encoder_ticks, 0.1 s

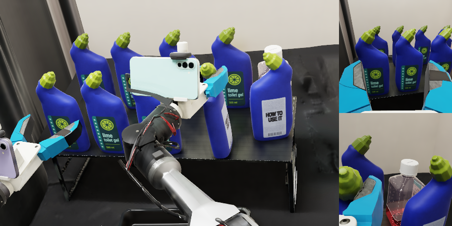R joints 39 130 -126 93 -62 41, 637 -98 343, 91 -42 -6, -42 -91 4, 33. L joints 13 75 -42 44 -37 99, 497 230 334, 97 -25 1, -25 -97 -1, 111. Camera -268 -199 883, 80 19 -57, 12 -98 -16
2494,3527,614,3109,1347,2517,33,2199,2904,1568,2545,1625,3177,111

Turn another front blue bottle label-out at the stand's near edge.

2431,3338,848,3084,1604,2578,0,2199,2904,1568,2545,1625,3177,110
